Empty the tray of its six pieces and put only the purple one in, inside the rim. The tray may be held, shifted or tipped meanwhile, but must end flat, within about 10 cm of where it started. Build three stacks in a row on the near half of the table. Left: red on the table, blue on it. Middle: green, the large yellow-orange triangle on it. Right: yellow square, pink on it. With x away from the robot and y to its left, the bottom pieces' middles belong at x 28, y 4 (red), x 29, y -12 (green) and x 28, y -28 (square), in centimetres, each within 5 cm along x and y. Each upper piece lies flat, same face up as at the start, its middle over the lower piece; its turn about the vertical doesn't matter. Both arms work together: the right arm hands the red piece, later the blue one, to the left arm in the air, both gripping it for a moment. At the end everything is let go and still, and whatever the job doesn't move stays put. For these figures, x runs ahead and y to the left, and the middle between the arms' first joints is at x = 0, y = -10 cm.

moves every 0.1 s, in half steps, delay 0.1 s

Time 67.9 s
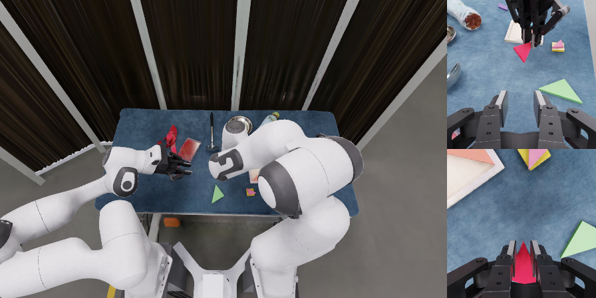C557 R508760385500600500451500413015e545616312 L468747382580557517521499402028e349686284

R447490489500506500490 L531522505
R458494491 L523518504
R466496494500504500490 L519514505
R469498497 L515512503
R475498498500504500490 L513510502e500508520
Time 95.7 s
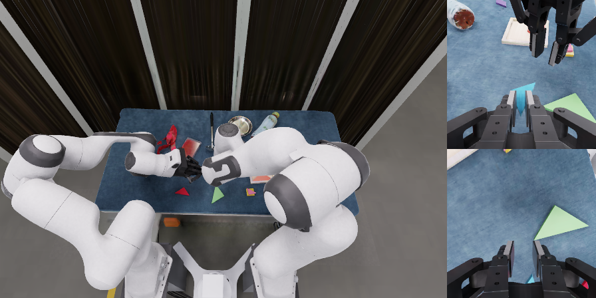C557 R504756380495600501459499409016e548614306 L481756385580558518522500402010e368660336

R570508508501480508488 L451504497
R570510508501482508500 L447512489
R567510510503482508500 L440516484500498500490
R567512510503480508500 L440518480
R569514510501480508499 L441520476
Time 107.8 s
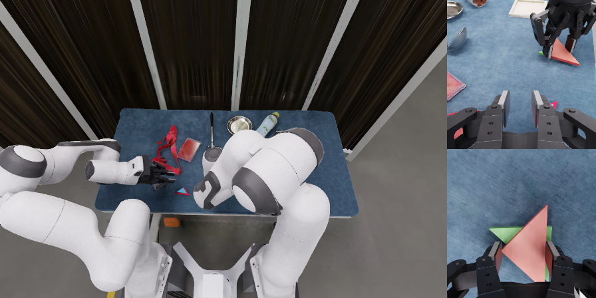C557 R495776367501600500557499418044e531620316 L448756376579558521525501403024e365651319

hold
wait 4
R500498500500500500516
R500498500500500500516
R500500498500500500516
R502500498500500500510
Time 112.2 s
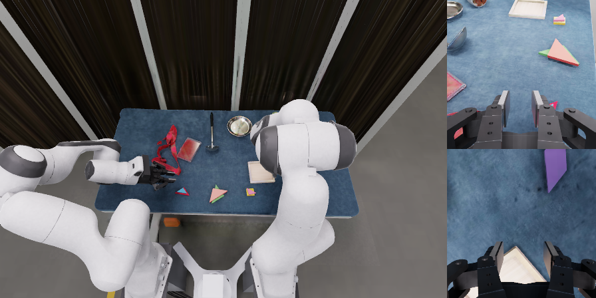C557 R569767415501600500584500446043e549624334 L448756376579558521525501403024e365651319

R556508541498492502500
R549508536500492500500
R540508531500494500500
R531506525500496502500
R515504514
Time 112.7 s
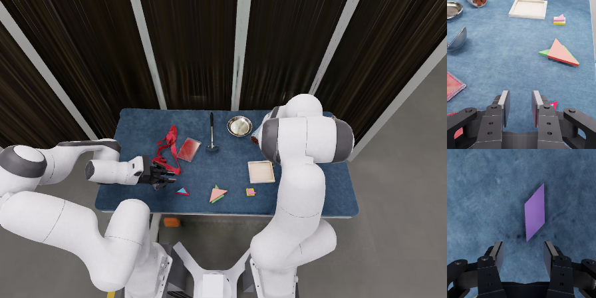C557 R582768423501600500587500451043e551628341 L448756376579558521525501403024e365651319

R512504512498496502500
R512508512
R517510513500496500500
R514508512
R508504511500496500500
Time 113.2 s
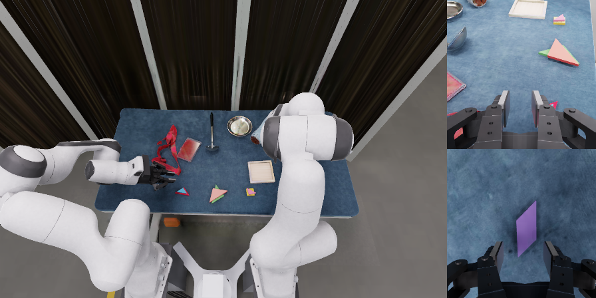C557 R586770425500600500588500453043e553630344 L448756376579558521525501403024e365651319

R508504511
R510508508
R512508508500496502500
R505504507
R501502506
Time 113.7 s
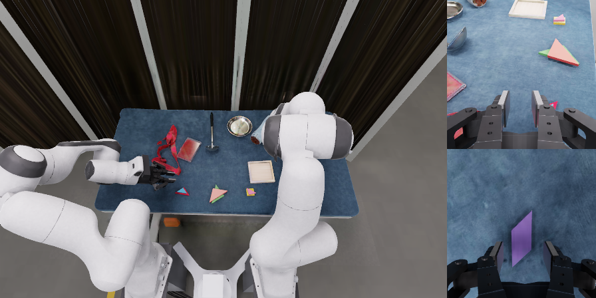C557 R589771427500600500590500456043e554631346 L448756376579558521525501403024e365651319

hold
R496502501
hold
hold
R496510501
R496518501
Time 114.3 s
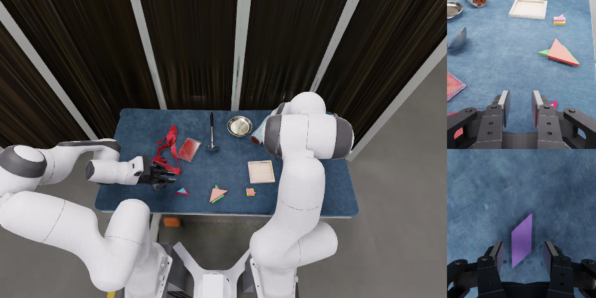C557 R588771427500600500590500456043e554632346 L448756376579558521525501403024e365651319

R496518501500502500500
R500514502
R500510502
R500514502
R500512502
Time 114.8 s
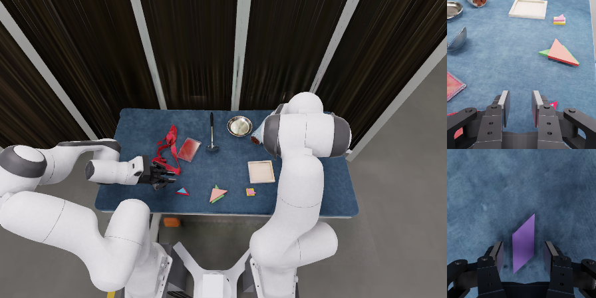C557 R588775427500600500589500455043e554634348 L448756376579558521525501403024e365651319

R498508502
R498506502
R500506500
R502504500
hold
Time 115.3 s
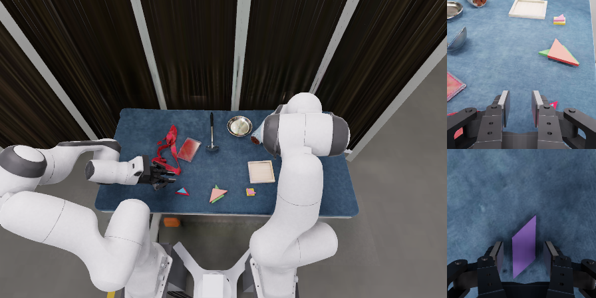C557 R588777427500600500589500455043e554635350 L448756376579558521525501403024e365651319

hold
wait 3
R500500500500500500460
R498500500500500500460
R498500500500500500461
R500500500500500500471
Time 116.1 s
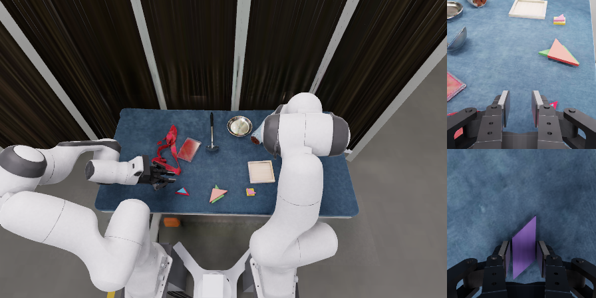C557 R588777427500600500589500455026e554635350 L448756376579558521525501403024e365651319

R500500500500500500479
R500500500500500500478
R500500500500500500478
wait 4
R500490500
R500478500
R486464488
R473460474
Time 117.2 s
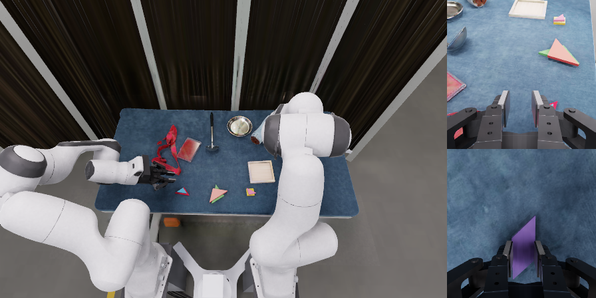C557 R588774428499600501589501455022e554633348 L448756376579558521525501403024e365651319

R454470459
R449480454
R453488456
R452490458
R449492456
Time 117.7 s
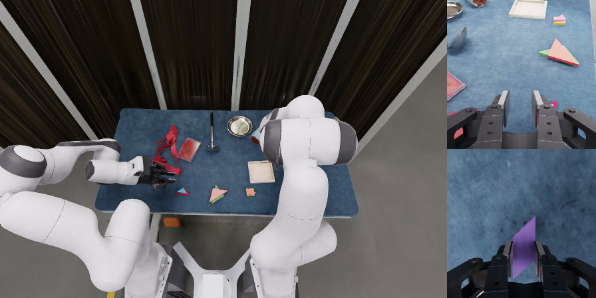C557 R576768418499600500589501455022e551626337 L448756376579558521525501403024e365651319

R450494458
R449498456
R451500456
R451502456
R450506458
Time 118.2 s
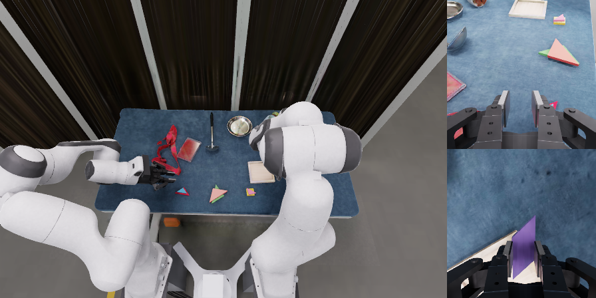C557 R560767406499600500589501455022e550621329 L448756377579558521525501403024e365651319

R454510461
R459512467
R471506477
R481510483
R485514486
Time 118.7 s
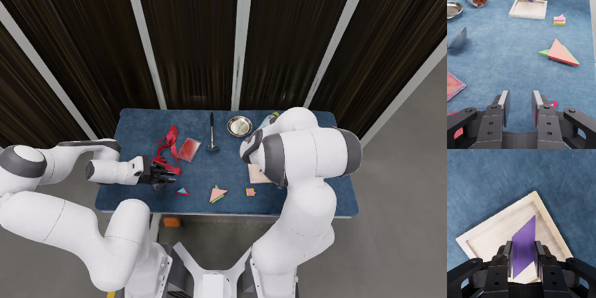C557 R552770399500600500589500455022e548620326 L448756377579558521525501403024e365651319

R486518488
R487516494
R491512496
R495512497
R500516498
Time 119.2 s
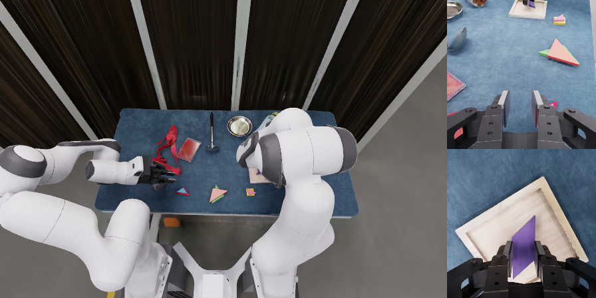C557 R549773396500600500589500455022e547620327 L448756377579558521525501403024e365651319

R500516502
R500512502
R498508502
R500504502
R502504502
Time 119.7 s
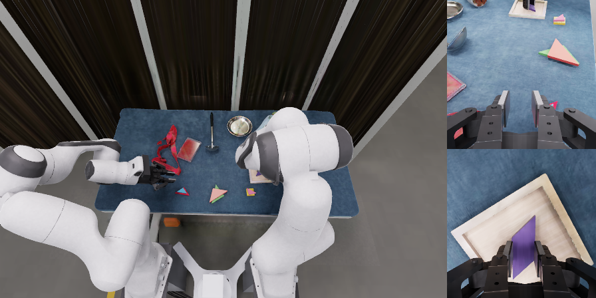C557 R549775396500600500589500455022e546621329 L448756377579558521525501403024e365651319

hold
hold
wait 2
R500502502498500500518
R498500500500500500518
R500500500500500500518
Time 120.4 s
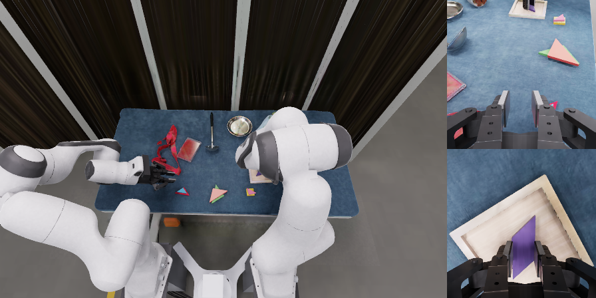C557 R549776396500600500589500455026e546622330 L448756377579558521525501403024e365651319

R500500498500500500510
hold
hold
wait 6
R500486500
R500472500
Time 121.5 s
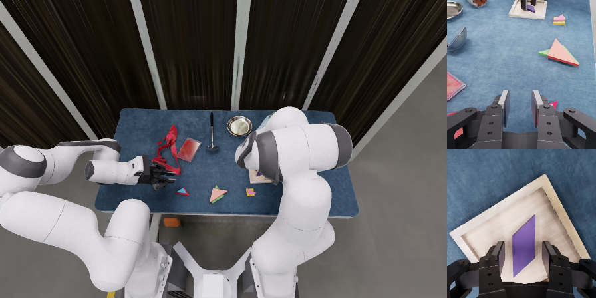C557 R549776396500600500589500455040e546621329 L448756376579558521525501403024e365651319

R500454500
R500448498
R502430498
R502416498
R501418496
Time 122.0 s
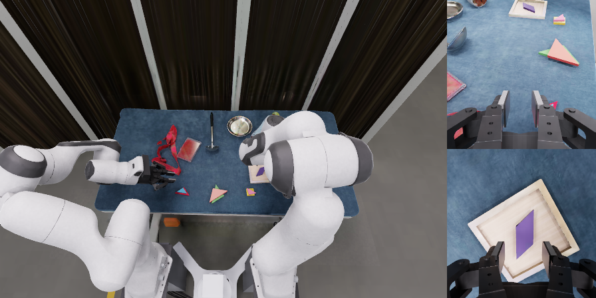C557 R549762397499600500589501455040e552617317 L448756376579558521525501403024e365651319

R501434496
R502470498
R500494500
R500506500
R498504502
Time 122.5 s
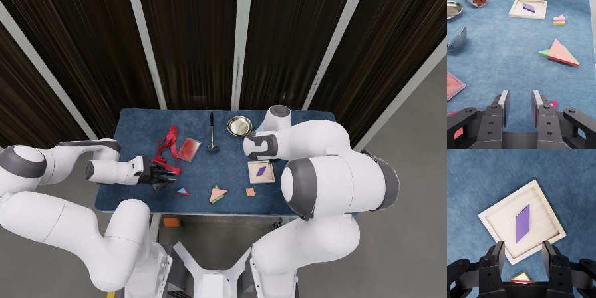C557 R549750396499600499589500455040e558614305 L448756376579558521525501403024e365651319

hold
hold
hold
hold
hold
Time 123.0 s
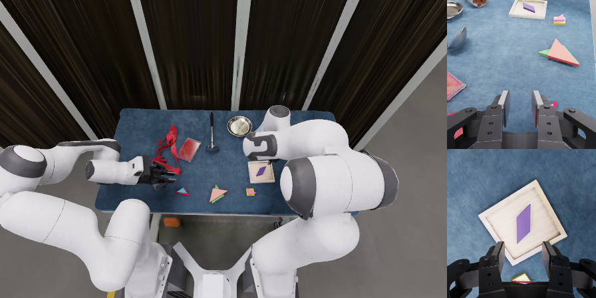C557 R549751396499600500589500455040e558614306 L448756376579558521525501403024e365651319

hold
hold
hold
hold
hold
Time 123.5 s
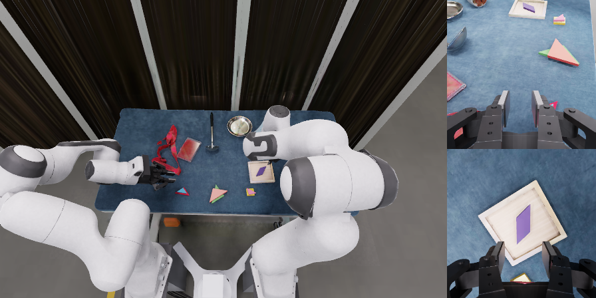C557 R549751396500600500589500455040e558614306 L448756376579558521525501403024e365651319

hold
hold
hold
hold
hold
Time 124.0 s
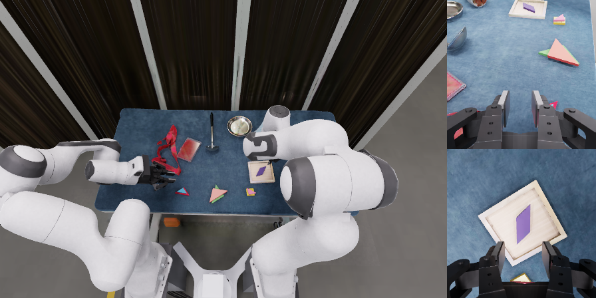C557 R549751396500600500589500455040e558614306 L448756376579558521525501403024e365651319

done
